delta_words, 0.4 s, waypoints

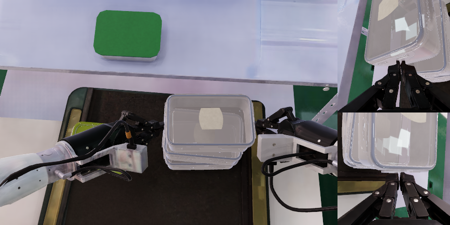R 194 792 302, -43 75 51, -3 -57 82, 0. L -15 798 302, 73 48 48, 3 69 -73, 0. Camera 1060, 0 92 39, 100 0 0

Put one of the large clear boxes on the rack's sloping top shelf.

R right 5 up 26 near 3 tipleft 1 L right 25 up 25 near 2 cw 1 tipright 1
